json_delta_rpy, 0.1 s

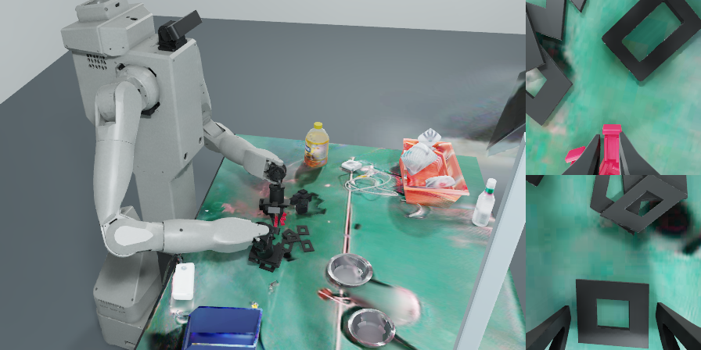R 486 -179 14, 0 36 -93, 100 -3 -1, 67. L 446 41 16, 8 -28 -96, -98 -20 -2, 14. Camera 905 -1469 1324, -27 78 -56, 95 32 0

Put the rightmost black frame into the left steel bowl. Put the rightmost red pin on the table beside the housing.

{"right": {"position": {"x": 0.0, "y": 0.6, "z": 2.2}, "rotation": {"roll": 0.2, "pitch": 0.1, "yaw": 0.1}, "grip": 0.52}, "left": {"position": {"x": 1.6, "y": 1.6, "z": 0.8}, "rotation": {"roll": 0.1, "pitch": -0.2, "yaw": 0.3}, "grip": 0.03}}
